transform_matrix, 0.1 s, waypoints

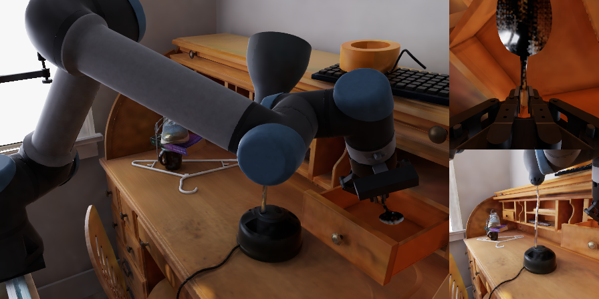R 653 -455 245, 54 16 -83, -74 57 -37, 9. Camera 68 -836 622, 48 78 -41, 85 -52 0
matrix: -0.409 -0.739 0.536 0.653 -0.808 0.566 0.163 -0.455 -0.424 -0.366 -0.828 0.245; gripper: 0.009

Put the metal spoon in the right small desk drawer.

matrix: -0.421 -0.738 0.528 0.652 -0.794 0.581 0.179 -0.456 -0.438 -0.344 -0.830 0.243; gripper: 0.000
